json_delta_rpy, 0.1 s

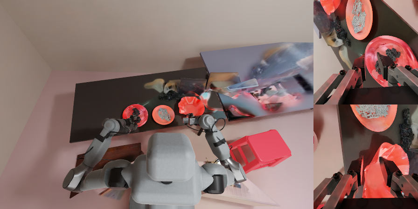R 504 -167 116, 52 29 -80, 81 11 57, 31. L 453 204 176, 58 -40 -70, -58 40 -71, 21. Camera -119 34 1328, 52 2 -85, 4 -100 0

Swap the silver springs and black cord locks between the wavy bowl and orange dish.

{"right": {"position": {"x": -1.7, "y": 16.8, "z": -0.4}, "rotation": {"roll": -0.6, "pitch": 0.3, "yaw": 2.4}, "grip": 0.32}, "left": {"position": {"x": 0.3, "y": 2.7, "z": 1.9}}}
